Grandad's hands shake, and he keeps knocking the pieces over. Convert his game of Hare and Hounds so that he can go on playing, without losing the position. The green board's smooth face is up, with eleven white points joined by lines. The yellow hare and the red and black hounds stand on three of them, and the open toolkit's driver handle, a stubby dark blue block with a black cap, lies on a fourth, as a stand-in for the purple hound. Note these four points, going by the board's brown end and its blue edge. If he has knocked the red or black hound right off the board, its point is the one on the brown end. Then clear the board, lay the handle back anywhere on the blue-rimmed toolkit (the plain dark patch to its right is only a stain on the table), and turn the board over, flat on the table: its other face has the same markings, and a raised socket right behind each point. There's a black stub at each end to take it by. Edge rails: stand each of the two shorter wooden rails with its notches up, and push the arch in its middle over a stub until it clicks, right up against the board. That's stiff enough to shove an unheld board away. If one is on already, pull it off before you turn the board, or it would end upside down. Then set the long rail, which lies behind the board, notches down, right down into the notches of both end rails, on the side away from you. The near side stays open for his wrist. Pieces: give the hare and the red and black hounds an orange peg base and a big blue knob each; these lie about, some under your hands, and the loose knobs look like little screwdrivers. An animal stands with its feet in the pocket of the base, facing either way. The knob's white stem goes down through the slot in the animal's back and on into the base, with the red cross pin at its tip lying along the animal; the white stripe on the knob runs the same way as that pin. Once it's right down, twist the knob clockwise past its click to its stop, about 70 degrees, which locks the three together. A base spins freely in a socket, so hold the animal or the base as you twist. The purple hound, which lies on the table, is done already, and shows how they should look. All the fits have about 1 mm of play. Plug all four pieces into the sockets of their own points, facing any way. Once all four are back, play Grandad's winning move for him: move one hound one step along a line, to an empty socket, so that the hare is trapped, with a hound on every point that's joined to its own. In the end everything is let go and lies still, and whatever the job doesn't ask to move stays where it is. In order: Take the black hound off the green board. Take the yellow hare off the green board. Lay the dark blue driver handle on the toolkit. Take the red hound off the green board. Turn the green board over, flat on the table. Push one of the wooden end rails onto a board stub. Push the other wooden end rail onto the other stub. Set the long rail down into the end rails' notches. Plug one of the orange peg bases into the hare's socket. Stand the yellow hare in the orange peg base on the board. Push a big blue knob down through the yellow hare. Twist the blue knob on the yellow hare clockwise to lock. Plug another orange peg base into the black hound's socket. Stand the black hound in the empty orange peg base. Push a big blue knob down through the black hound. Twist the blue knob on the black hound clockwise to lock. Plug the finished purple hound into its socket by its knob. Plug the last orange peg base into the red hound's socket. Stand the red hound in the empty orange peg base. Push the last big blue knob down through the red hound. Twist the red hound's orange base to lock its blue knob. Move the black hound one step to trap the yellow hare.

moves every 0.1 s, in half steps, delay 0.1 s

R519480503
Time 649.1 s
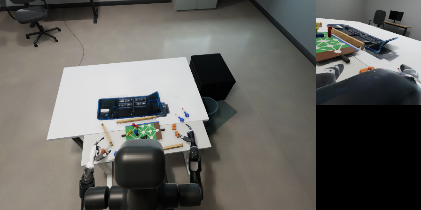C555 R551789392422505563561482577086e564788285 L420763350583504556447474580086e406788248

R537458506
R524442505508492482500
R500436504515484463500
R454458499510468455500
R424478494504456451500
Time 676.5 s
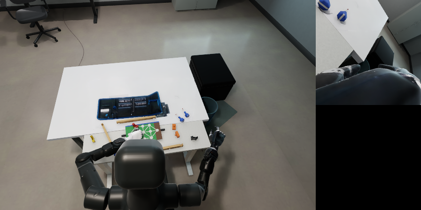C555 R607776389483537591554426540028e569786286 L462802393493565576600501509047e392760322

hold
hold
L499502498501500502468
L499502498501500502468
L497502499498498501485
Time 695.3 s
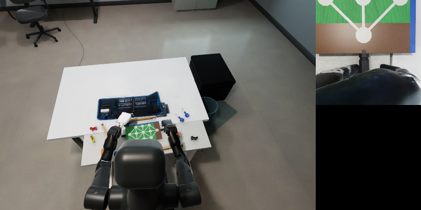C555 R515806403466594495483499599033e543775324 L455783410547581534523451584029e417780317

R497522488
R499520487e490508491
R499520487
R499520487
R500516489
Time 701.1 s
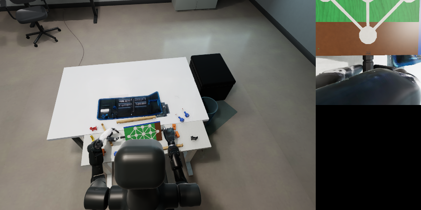C555 R516797396453563562488426566015e544791290 L432787378576564514483500598034e412788297

R501492502 L509516496
R502492504 L499506498
R502492504 L499504498
R500492504
R500492504
R500492504
R500492504
R500494504
R500494504
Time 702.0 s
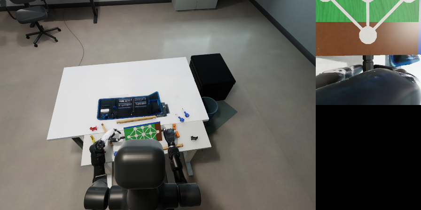C555 R515797395452561563489424564015e544792288 L434790378577563512483501599034e414789296

R501494502
R501494502
R501494502
R501494502
R503496501
hold
L508510499498498501500
L516520496496498502500
L521524493494498500500
L520524492493498499500
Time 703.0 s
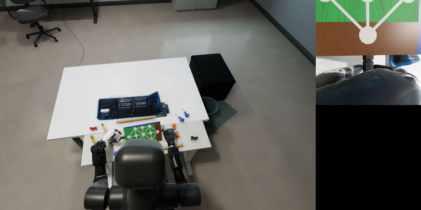C555 R515797395452561563489424564015e544792289 L435792378576564513482502598034e416790296

L517518493495498498500e532508498
L511512495e533506502
L512504497
L506502498
hold
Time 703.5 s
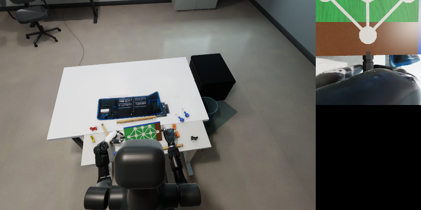C555 R515797395452561563489424564015e544792289 L438795377576564513480504598034e421791295

hold
L502500499497500499471
L502500499497500499471
L502500499498500501488
hold
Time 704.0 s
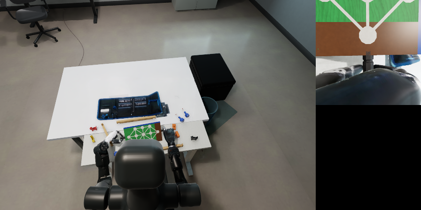C555 R515797395452561563488424564015e544792289 L438795377576564512481504598014e421791295

hold
hold
L500500500500500500504
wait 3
R499492509 L499492509
R501482517 L501484517
R500480537503500501490 L501482539
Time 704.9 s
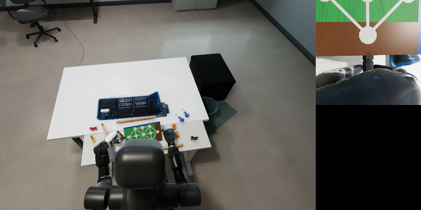C555 R515797396452561563488425565015e544791290 L438795377576564512480505598014e422791296

R500482552 L501484556504500500500
R501482566507500501490 L502488568506500500500e514480555
R503482575507500501490 L503488576508502499500e517476558
R503482581506500500490 L505490580508500499500
R504484583506500500490 L507490579508500499500
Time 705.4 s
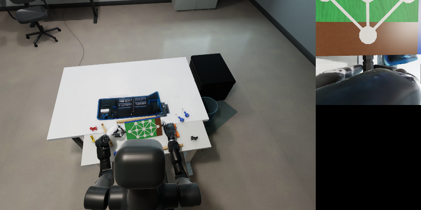C555 R516796408452561564489424564015e543788301 L439795390576564512481505598014e423787306

R503486576506500500490 L504492574506500500500
R502488568506500500490 L504494568506500500500
R502496551 L503500550
R498502538 L502508536
R497502519 L501506519
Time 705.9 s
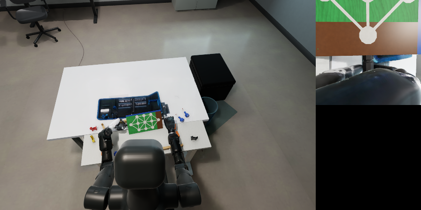C555 R517796422453559566488422561015e543782315 L440796405576564514481502598014e424781316

R497500508 L499500509
hold
hold
hold
R497502499501500502522
R497502499501500502522
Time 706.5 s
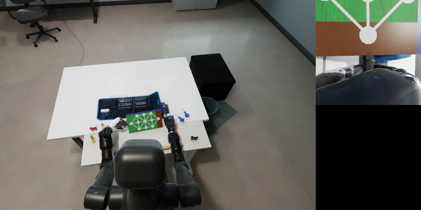C555 R517797424453558566488421561015e542780317 L440796406576564514481501598014e424780318

R498500501501500502514
hold
hold
hold
hold
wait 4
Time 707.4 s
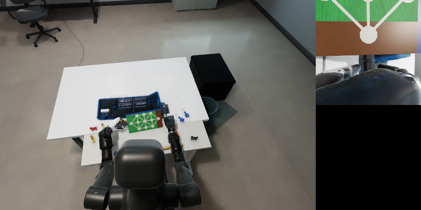C555 R517797424453558567489421560027e543780317 L440796407576563515481501598014e424781317

R511484485500500500509 L502496495510500503500
R523468471502500499509 L503492490519500503500
R539476463481492495506 L505490481528500506500
R553502456458486491500 L509490475535500507500
R548486469450482484500 L512490471540500507500
R534472484449480480500 L511494469539500506500
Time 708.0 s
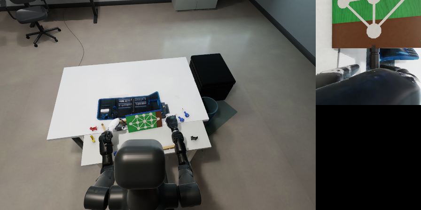C555 R521793417449570550482435574033e550781315 L439792404572563530481476595014e425786309

R516456496450482477500 L512496467537502506500
R506440504452484479500 L512498465537500506500
R497436508449490482500e516410597 L512500465538500508500
R495440509447496483500e504398600 L512504465536500509500e476516441
R497452510449506480500 L512508471526502506500e463510452
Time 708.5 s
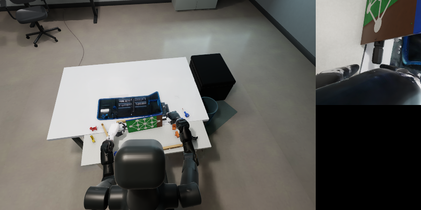C555 R524787413457590502465482592033e557767330 L441790398568552552483443580014e427792296

R497460510449514480500 L503510475518502506500
R494470507449518480500 L499506487510500503500
R489474505450518477500e466366575 L500506496
R487488501466512481500 L502504499e464494495
R506498504486510482500 Le455492497
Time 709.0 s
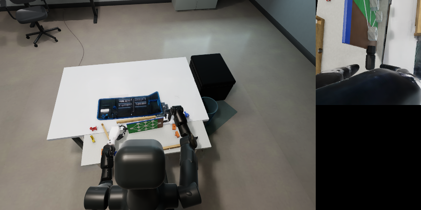C555 R521784412469588463475530592033e551744348 L442790394567547557485433573014e423793290

R504504498494506492500 L497504499
R501510493496502495500
R500504496
R503504497
R505504496
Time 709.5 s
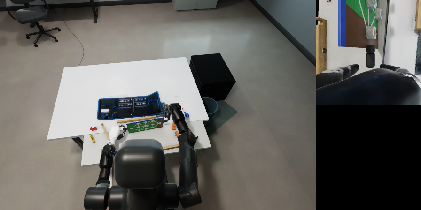C555 R522783413473588461479534592033e548739351 L442790394567547557485433572014e418792290

R505504496
R504504498
R502504499
hold
hold
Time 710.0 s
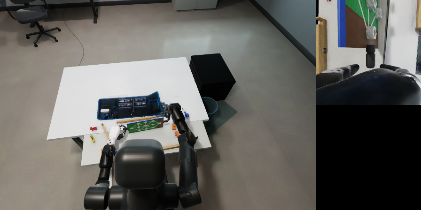C555 R522783412473588461480534592033e548739350 L442790394567547557486433572014e417792290

R498514496
R495524493
R492532490
R491532493
R494524496
R495516498
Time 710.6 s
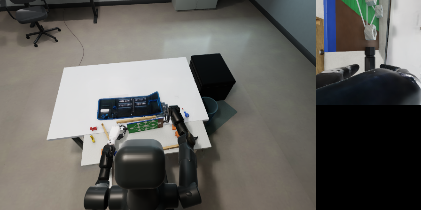C555 R521789411473588460480536591033e548742349 L442790394567547557486433572014e417792290

R496506502e505494502
Re507492501
R503498503
R505494507
R500494504
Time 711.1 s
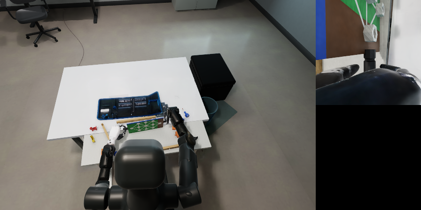C555 R521792409474588459480536591033e548743349 L442790394567547557486433572014e417792290

R500496504
R499496503
R499496503
hold
R498498501500500500471
R500500500500500500471
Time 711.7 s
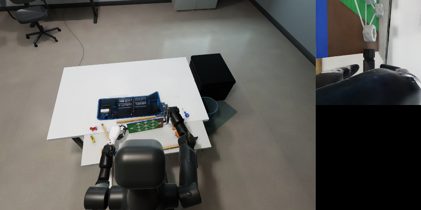C555 R521791410474588460480536591027e549743349 L442790394567547557486433572014e417792290

R500500500498500501488
hold
hold
hold
hold
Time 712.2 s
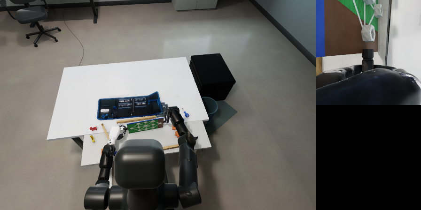C555 R521791410473588460481536591012e548742349 L442790394567547557486433572014e417792290

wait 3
L500500500500500500523
L500500500500500500523
L500500500500500500514
hold
hold
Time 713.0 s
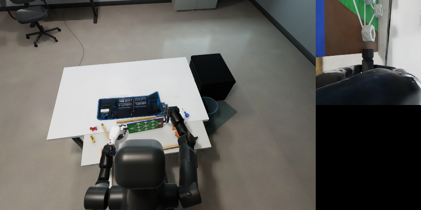C555 R521791410474588460480536591012e549743349 L442790394567547557486433572028e417792290

hold
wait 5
R501502493510500503500 L500500500500500500509
R505504485520500507500 L500500500500500500509
R511510474532500509500 L500500500500500500506
R522520465539502510500 Le477494501
